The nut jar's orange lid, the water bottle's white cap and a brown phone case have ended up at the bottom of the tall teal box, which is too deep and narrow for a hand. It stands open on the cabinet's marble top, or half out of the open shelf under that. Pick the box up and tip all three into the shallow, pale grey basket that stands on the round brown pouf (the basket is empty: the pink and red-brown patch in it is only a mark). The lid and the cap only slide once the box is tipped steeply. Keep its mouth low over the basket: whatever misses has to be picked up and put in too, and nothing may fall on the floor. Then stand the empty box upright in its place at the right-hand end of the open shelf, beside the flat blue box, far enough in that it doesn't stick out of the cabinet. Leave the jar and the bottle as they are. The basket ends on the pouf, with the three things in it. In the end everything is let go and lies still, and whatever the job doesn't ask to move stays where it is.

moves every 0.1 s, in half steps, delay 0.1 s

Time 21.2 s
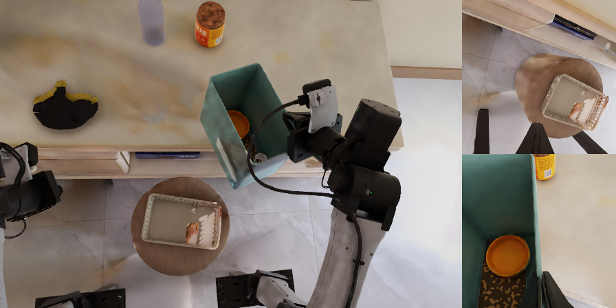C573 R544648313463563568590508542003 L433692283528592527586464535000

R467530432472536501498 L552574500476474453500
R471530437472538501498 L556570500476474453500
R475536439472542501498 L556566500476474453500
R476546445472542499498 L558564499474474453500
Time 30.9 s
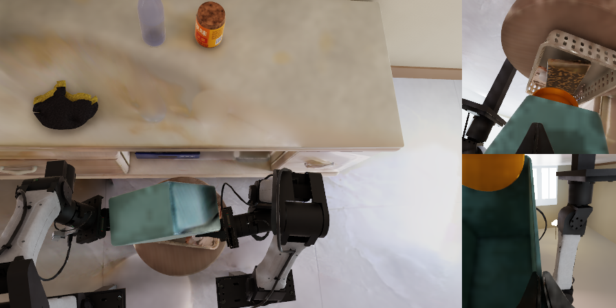C573 R507724258403511478522502403004 L456731262564575483490529595000

R468470493486496489498 L490478508511490484500
R473468487483498487498 L500486510513490473500
R473470479475500485498 L506492506516492465500
R473472473471502481498 L510502502516492457500
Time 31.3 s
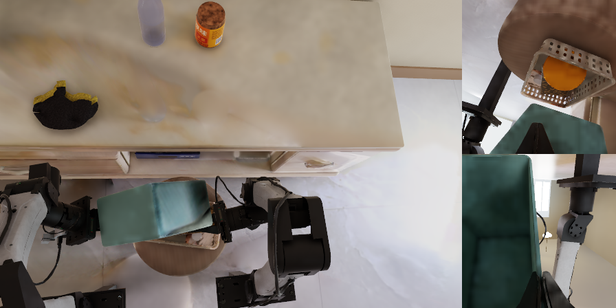C573 R503720261405520476527510404004 L451731262565575488487527595000

R473472469467502479498 L508508502520492455500
R472472463465500474498 L510510506528488451500
R470476461467500475498 L510512506534484449500
R470480457473500471498 L514514507536482448500
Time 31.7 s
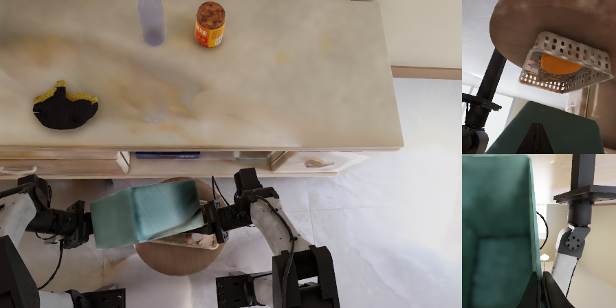C573 R500718260411537475530508405004 L450736262578562496487522597000

R472484455475498471498 L516514509538480450500
R476488453481496469498 L518514509542476452500
R476492457489494468498 L516512511544472454500
R478492457500490466498 L520510509542470456500
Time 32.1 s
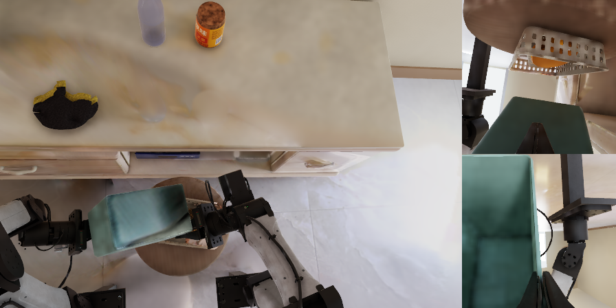C573 R497716257419553474531502405004 L451743261588546509483513598000

R482496455504488464498 L522510509542468460500
R486492459505486466498 L524502509538470466500
R490490464509484466498 L523492515535470470500
R487484471513482469498 L519480525531474473500
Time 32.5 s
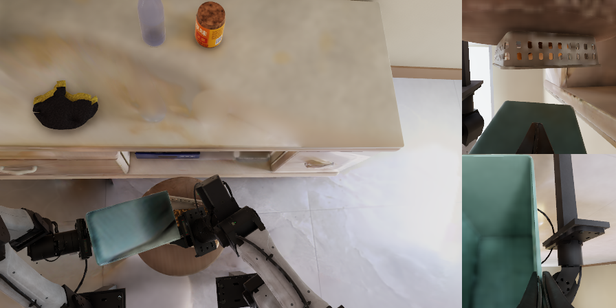C573 R494714254436574479538506408004 L454751262593526527473498596000

R487480479515480469498 L517472531527476477500
R489480485519478473498 L516468539525482481500
R490482492521476473498 L516466541521488485500
R492484494523474477498 L518466539515494487500
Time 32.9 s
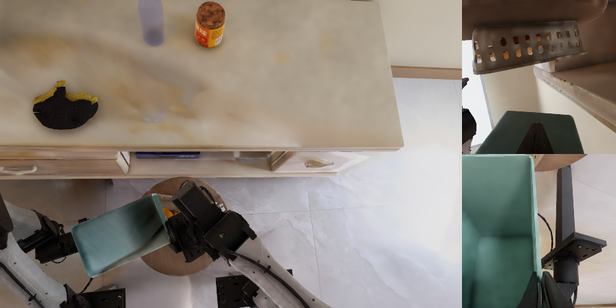C573 R492708255451587489547515413004 L456751266592515536466487593000

R492488494525472479498 L518468541512498491500
R494486498527470481498 L520462545510504492500
R494480502529468485498 L522454547506506494500
R500480504529466487498 L526450549502508494500
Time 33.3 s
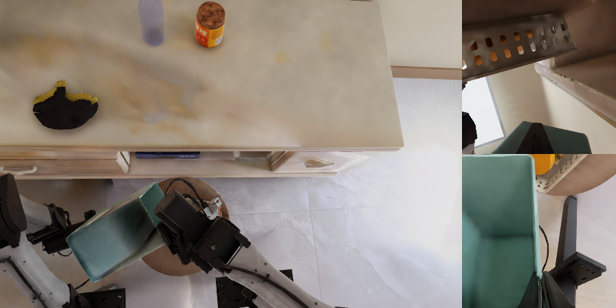C573 R492703258463593505556527422004 L460750272593513534469478593000

R502478506531464489498 L532446547496510494500
R510478502530464491498 L540444542488512493500
R512478499530464491498 L543444534486514493500
R504486490518468495498 L533452521488510493500
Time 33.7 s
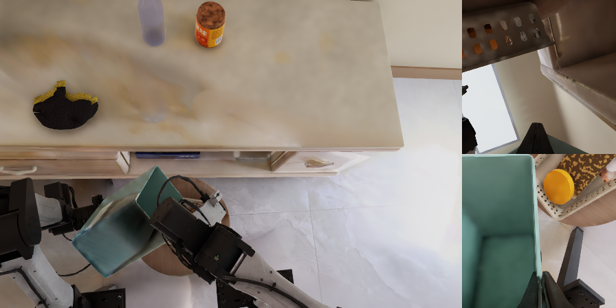C573 R495698263470592524566539436003 L464747280595516527477475594000

R501486488514472497498 L525464519492506498500
R501484486512476499498 L521470519496504502500
R501480484512478501498 L519472515
R499482482510480502498 L516478509494502504500
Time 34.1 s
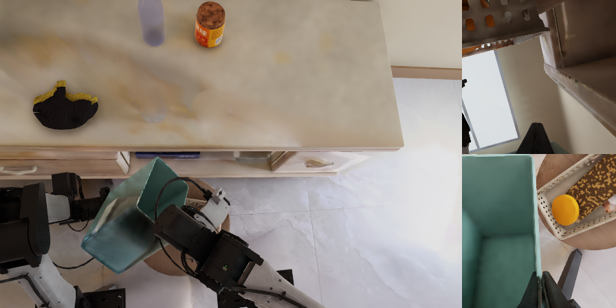C573 R498694266472589536573544448003 L468744284596517523481478596000

R499486476508482500498 L508488500492500504500
R501490476508486498498 L502496500494500504500
R505492478508490496498 L498498500
R509492478508492494498 L498500502498498504500
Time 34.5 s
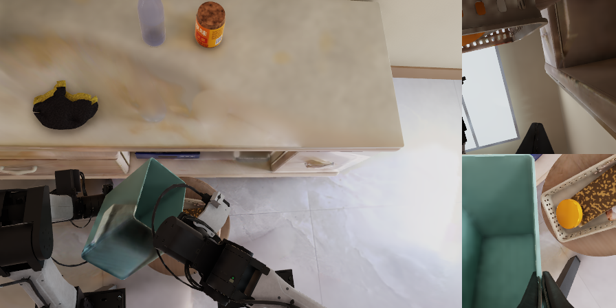C573 R498691264470586541577547457004 L470743284596517521482482597000

R509492480510494494498 L498502502
R507494486506496498498
R502496492
R502500494
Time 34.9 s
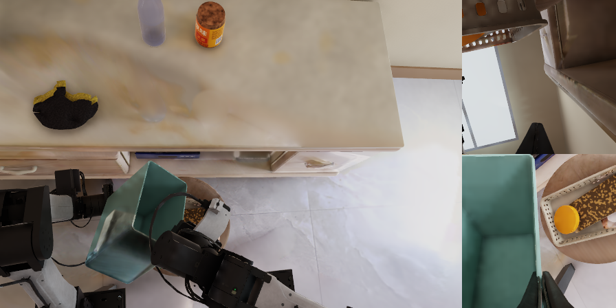C573 R499689263472584546580547463003 L470743285596518522482482597000

R500504490
R501504488494498504498
R501504488494498504498
R498504490494498504498
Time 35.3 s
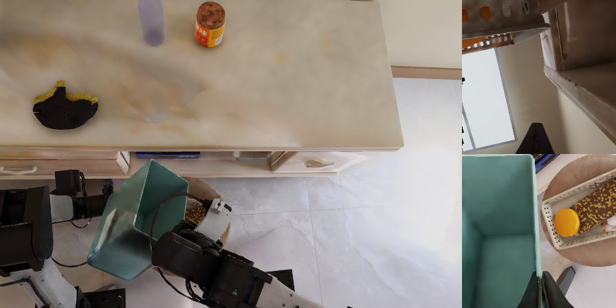C573 R499689263473584547580547463003 L470744284596519522481483597000

R496504490492498502498 L500496502
R496504492494498502498 L500494502
R496504494 L500494502
hold
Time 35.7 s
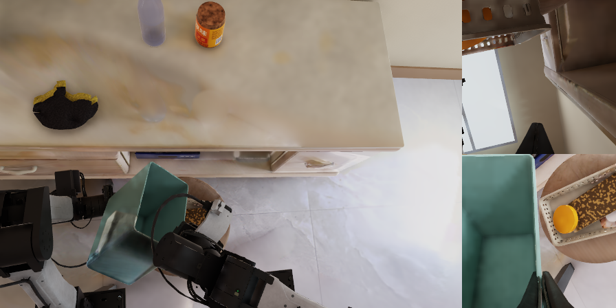C573 R499690262472585545580547463003 L470744284596519522481483597000

hold
hold
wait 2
R530500507502500494498
R559502513505498488498
